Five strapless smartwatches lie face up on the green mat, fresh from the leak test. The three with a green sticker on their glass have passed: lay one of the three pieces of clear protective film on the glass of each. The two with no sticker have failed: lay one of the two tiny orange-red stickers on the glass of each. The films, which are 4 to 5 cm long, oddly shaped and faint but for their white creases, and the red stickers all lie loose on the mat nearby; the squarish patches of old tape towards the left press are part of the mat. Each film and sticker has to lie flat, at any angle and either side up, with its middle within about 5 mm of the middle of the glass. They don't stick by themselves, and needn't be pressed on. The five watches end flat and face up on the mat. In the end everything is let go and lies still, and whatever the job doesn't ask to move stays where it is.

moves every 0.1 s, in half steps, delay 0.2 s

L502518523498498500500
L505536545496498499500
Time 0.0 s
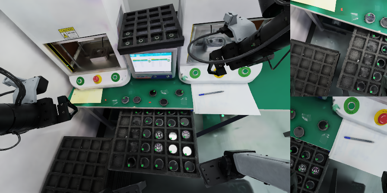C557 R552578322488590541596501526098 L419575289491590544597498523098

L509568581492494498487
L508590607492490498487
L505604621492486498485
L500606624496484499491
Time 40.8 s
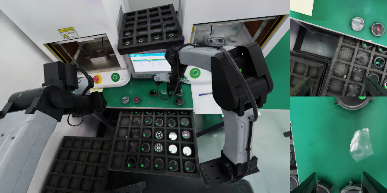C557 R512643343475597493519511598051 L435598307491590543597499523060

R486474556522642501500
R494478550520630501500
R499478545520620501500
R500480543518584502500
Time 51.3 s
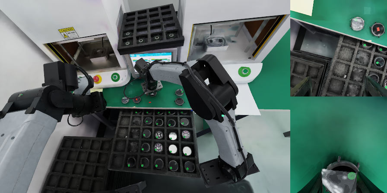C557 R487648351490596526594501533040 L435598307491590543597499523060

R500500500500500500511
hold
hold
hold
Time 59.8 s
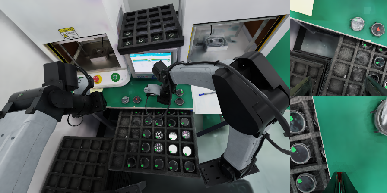C557 R503644329476597505531503595006 L435598307491590543597499523060

R569478505511538507500
R546480507511522507500
R523474514513508507500
R513472516513502507500
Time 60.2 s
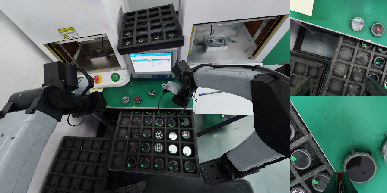C557 R521644326479597510558504581006 L435598307491590543597499523060

R503468513513500507500
R500466510513498507500
R496464509513498507500
R496464509513498507500
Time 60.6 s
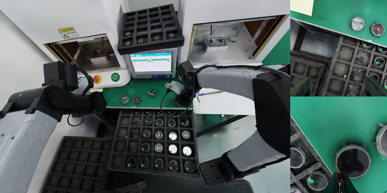C557 R524645327480597511561503579006 L435598307491590543597499523060

R496462509513498507500
R496462509513498507500
R496466507511498507500
R497480505505498503500
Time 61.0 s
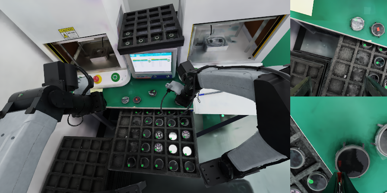C557 R524643327479597514561502579006 L435598307491590543597499523060

R496494499
R496502499
hold
hold
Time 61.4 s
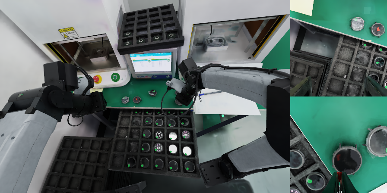C557 R524640328477596517560500580006 L435598307491590543597499523060

hold
hold
hold
R502518507
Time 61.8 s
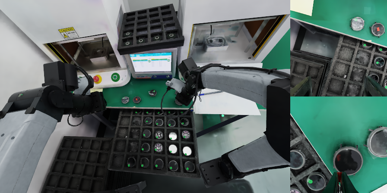C557 R523640328477596517560500580006 L435598307491590543597499523060

R505534514
R505542520
R507540522
R504530517
R503522513
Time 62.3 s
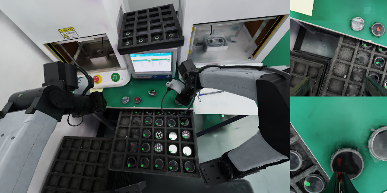C557 R524644329477596515560502580006 L435598307491590543597499523060

R502516507
R503514503
R504512499
R503512497
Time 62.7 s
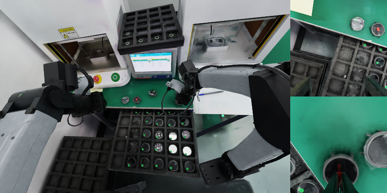C557 R524646331477596517560500580006 L435598307491590543597499523060

R503512497
R503512497
R503512495
R503508497
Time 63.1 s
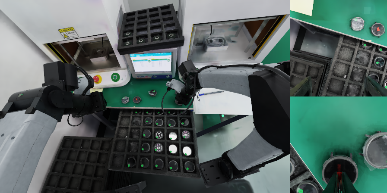C557 R524647331477596517560500580006 L435598307491590543597499523060

R502504499
hold
hold
hold
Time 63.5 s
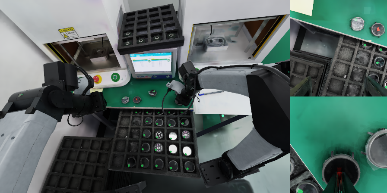C557 R524648331477596517560501580006 L435598307491590543597499523060

hold
R500500500500500500515
R500500500500500500515
R500500500500500500510
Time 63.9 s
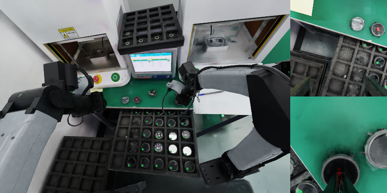C557 R524648331477596517560501580008 L435598307491590543597499523060

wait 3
R500488500
R500478500
R500464500
R500450502
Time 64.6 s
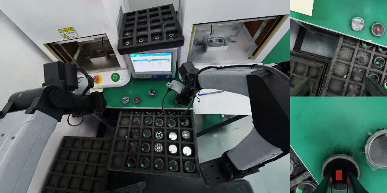C557 R524648331477596516560501580019 L435598307491590543597499523060

R498424508503506503508
R500402510507512504508
R511368505511522507517
R522348495511530507513
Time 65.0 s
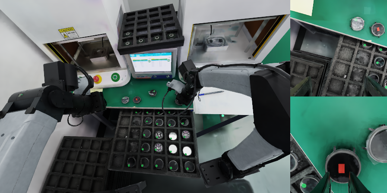C557 R525644330478596514561502580025 L435598307491590543597499523060

R534336488509538506521
R542336482507540506514
R541366477501536502514
R537396474498532500507
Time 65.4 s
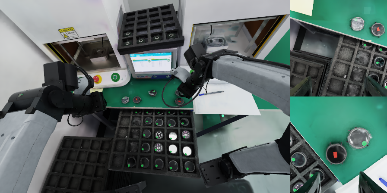C557 R527623332475594524570500572049 L435598307491590543597499523060

R527438476497522497500
R519464480497516497500
R516476487499510496500
R511474497505508497500
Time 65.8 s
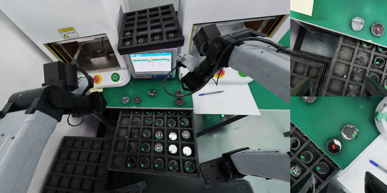C557 R531610329477594526578502562059 L435598307491590543597499523060

R510472500507506498500
R509472504509506498500
R507474504509506498500
R505480503507504498500
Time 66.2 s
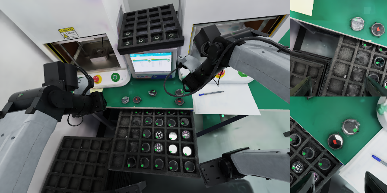C557 R532610328478594525579503561059 L435598307491590543597499523060

R501490502
R500500500
R498504500
R498504500
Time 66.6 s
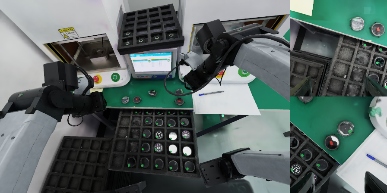C557 R533606329480594529581499559059 L435598307491590543597499523060

R498504500
R498504500
R498504500
hold
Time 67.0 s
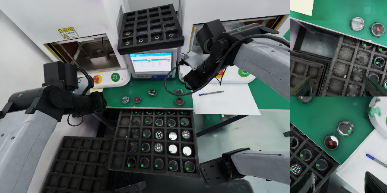C557 R533606329480594529581499559059 L435598307491590543597499523060

hold
hold
hold
hold
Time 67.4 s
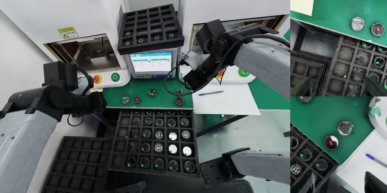C557 R533606329480594529581499559059 L435598307491590543597499523060

hold
hold
hold
hold
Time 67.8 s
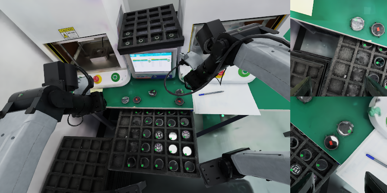C557 R533606329480594529581499559059 L435598307491590543597499523060

done
